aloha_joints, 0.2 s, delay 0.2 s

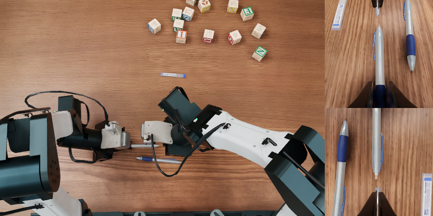R joints 46 103 55 -25 -17 -42, 216 38 34, -2 39 -92, 100 0 -2, 5. L joints 6 105 36 -32 51 103, 214 146 15, -1 -79 -61, -100 1 2, 17. Camera 30 54 898, 32 -1 -95, -1 -100 0
[0.113, 1.831, 0.633, -0.565, 0.898, 1.799, 0.18, 0.805, 1.797, 0.960, -0.429, -0.298, -0.730, 0.05]

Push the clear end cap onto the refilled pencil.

[0.113, 1.831, 0.633, -0.565, 0.898, 1.799, 0.18, 0.817, 1.810, 0.959, -0.410, -0.297, -0.718, 0.01]
